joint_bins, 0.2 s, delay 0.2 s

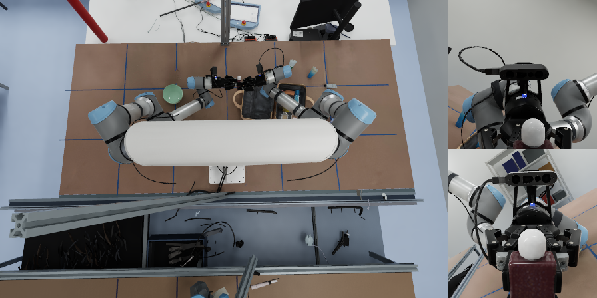R joints 49 -48 58 40 139 64, 478 -87 267, -17 95 -25, 86 1 -51, 39. L joints -37 -148 -45 -222 -115 -58, 495 -82 297, -1 -100 0, -87 1 50, 39. Camera -175 29 1620, 18 0 -98, -3 -100 0

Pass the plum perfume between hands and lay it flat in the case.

128 128 128 128 128 129 0 128 128 128 128 128 128 16
